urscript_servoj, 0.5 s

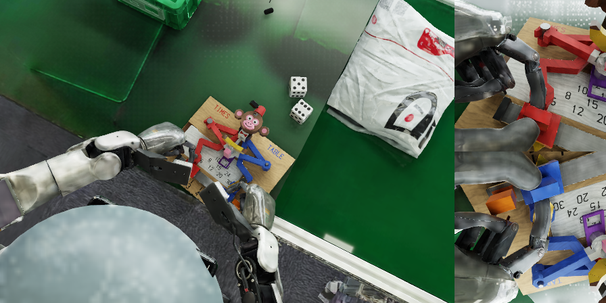R joints -8 2 38 -78 43 0 18, 323 6 55, 3 68 -73, 100 -5 -1, 9, tips 89 106 103, 39 129 129, 15 103 70, -4 109 76, -20 104 68. L joints -15 20 -38 -83 -29 -12 6, 343 118 56, -11 -58 -80, -99 17 1, 9, tips 90 -113 94, 40 -130 128, 15 -102 70, -3 -112 70, -17 -107 70. Camera 141 -94 1157, 24 13 -96, 47 -88 0
servoj([-0.1320, 0.0334, 0.6561, -1.3683, 0.7458, 0.0010, 0.3185]) # right
rq_move(229) # right
set_thumb([0.089, 0.106, 0.103]) # right
set_index([0.039, 0.129, 0.129]) # right
set_middle([0.015, 0.103, 0.070]) # right
set_ring([-0.004, 0.109, 0.076]) # right
set_little([-0.020, 0.104, 0.068]) # right
servoj([-0.2680, 0.3453, -0.6633, -1.4408, -0.5032, -0.2121, 0.1027]) # left
rq_move(229) # left
set_thumb([0.090, -0.113, 0.094]) # left
set_index([0.040, -0.130, 0.128]) # left
set_middle([0.015, -0.102, 0.070]) # left
set_ring([-0.003, -0.112, 0.070]) # left
set_little([-0.017, -0.107, 0.070]) # left

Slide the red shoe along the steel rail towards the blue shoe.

servoj([-0.1351, 0.0334, 0.6570, -1.3629, 0.7412, -0.0014, 0.3119]) # right
rq_move(255) # right
servoj([-0.2738, 0.3417, -0.6655, -1.4343, -0.5035, -0.2116, 0.1011]) # left
rq_move(255) # left
